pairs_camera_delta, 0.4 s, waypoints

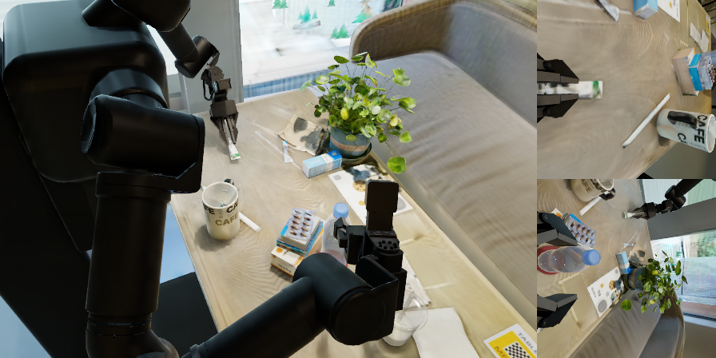R 175 88 822, 5 -25 97, 100 4 -4, 61. L -120 -122 1359, 25 97 -6, -95 23 -23, 14. Camera 899, 0 -72 -70

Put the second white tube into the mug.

R: rotation rx=+0.0 ry=+0.0 rz=-0.1 grip=+1 | L: position x=+4 y=-24 z=-53 rotation rx=+7.5 ry=+22.3 rz=+11.4 grip=-14
